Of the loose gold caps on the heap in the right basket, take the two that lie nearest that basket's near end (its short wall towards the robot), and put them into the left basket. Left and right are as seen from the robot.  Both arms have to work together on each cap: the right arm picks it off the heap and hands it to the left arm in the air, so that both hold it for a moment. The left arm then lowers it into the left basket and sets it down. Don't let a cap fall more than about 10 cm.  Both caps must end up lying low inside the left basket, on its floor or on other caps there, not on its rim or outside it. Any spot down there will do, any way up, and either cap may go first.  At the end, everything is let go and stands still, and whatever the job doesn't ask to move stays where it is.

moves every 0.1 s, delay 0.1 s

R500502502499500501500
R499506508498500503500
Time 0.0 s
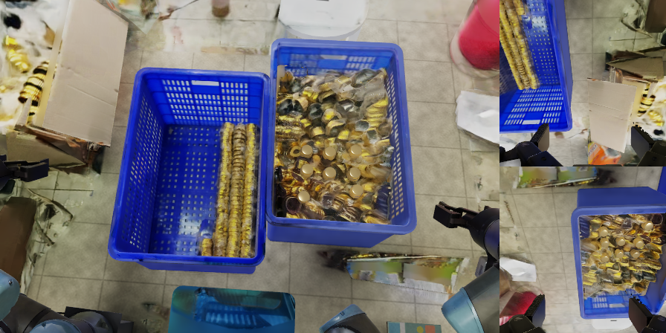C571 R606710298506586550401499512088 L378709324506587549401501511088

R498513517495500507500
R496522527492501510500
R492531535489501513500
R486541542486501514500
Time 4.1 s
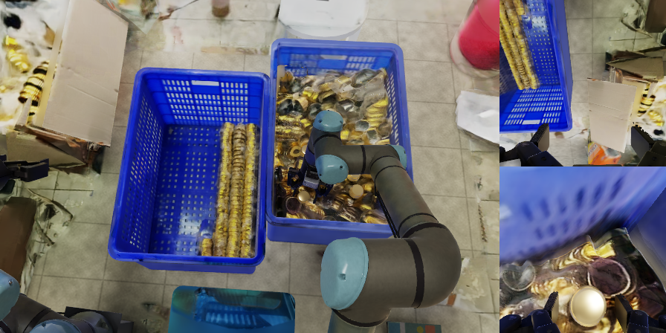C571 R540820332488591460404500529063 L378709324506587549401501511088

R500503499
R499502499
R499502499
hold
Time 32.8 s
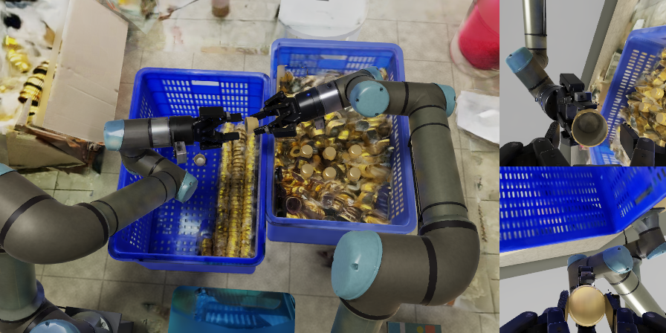C571 R499744360407528476517474405042 L492742359598514514491596473068

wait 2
R496499499
R493498498
R488497497
R487496496
R486496496
R486496497
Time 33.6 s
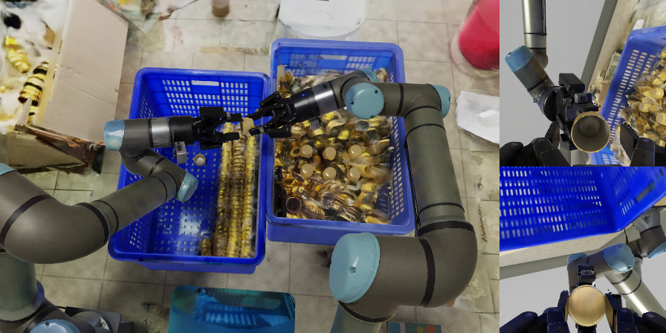C571 R495743359407528476517474405042 L492742359598514514491596473068

R487497497
R488497497
R493498498 L500500500500500500460
R496498499 L500500500500500500460
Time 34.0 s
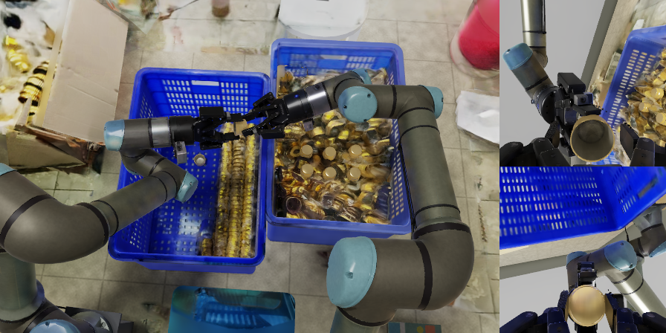C571 R491742359407528476517474405042 L492742359598514514491596473067

L500500500500500500460
L500500500500500500460
R499499498 L500500499500500500460
R499499498 L500500499500500500460
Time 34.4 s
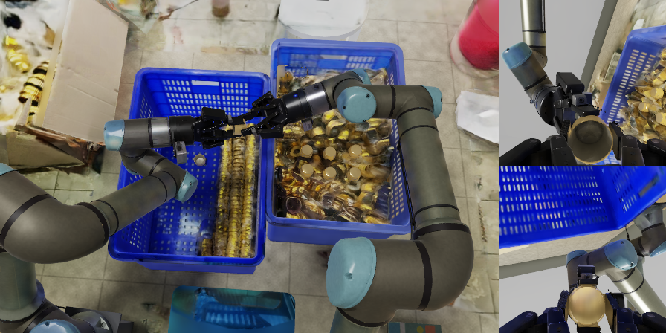C571 R491742359407528476517474405042 L492742359598514514491596472045

R499499498 L500500500500500500460
hold
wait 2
R499499499500499500517
R499499499500499500517
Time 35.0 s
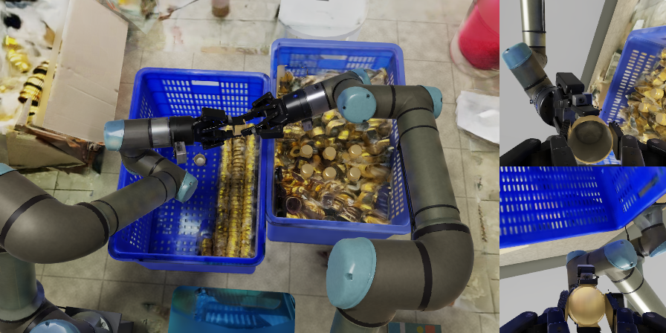C571 R491742359407528476517474405042 L492742359598514514491596473045

R506494500500500500517 L493492500
R513489502500500500514 L486485498
R519484503 L481479497
R519483503 L481479497
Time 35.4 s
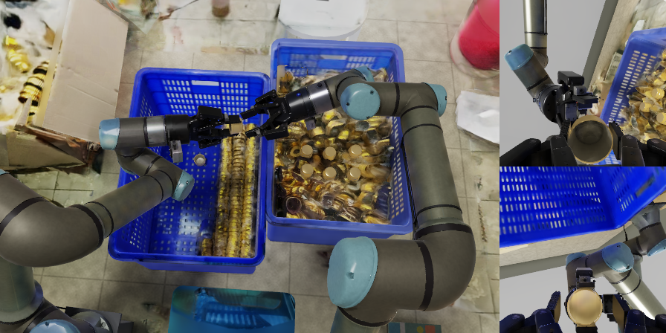C571 R494739359407528475518474405059 L488738359598514514491596472045

R513491502 L488487499
R506496502 L494494499
hold
hold
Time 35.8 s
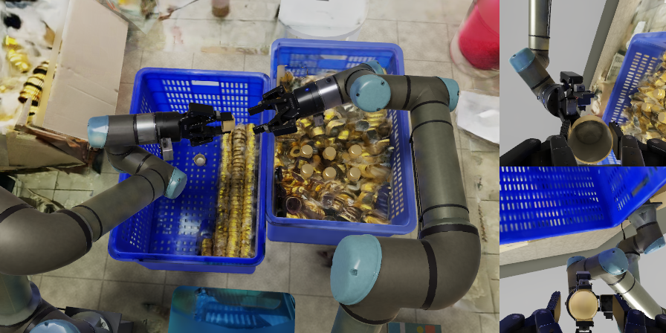C571 R497736359407528475518474405059 L485734358598514514490596473045

L500504502500499501490
L502514509501498504490
L505530519502496507490
L508548527502496511490
L509564533503495515490
L507579537504495519490
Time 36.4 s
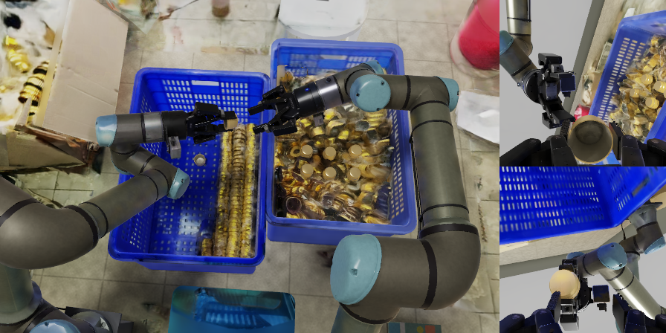C571 R497736359407528475518474405059 L487749367595526519480594474045

L504594537505496523490
L499607534505498527490
L493617528505501530490
L485623522505504533490
